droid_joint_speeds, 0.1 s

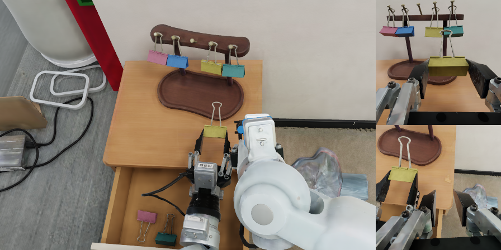R joints 43 61 -65 92 147 -25 69, 654 -48 589, 65 5 -76, 8 -100 1, 26. L joints -13 -57 69 -99 -74 -14 -64, 694 31 555, 99 -11 0, -11 -99 1, 50. Camera 301 -27 1285, 49 14 -86, 5 -99 -13

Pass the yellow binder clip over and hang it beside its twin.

[0.01, -0.37, -0.01, 0.40, 0.30, -0.23, 0.01, 0.74, -0.16, 0.12, -0.02, 0.74, -0.02, -0.31, 1.37, 0.65]
